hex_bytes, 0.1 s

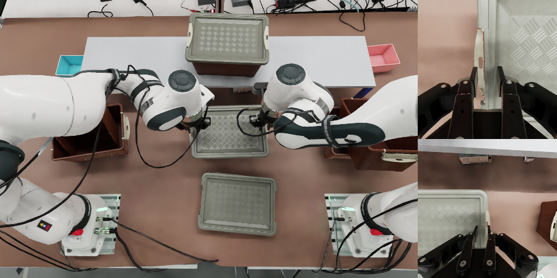R 190 890 351, 0 100 0, 100 0 2, 28. L -81 890 342, 0 100 0, 100 0 2, 28. Camera 1036, -2 95 32, 100 3 0

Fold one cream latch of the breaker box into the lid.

7FF8027CE800800800AE68018027CF800800800AFC
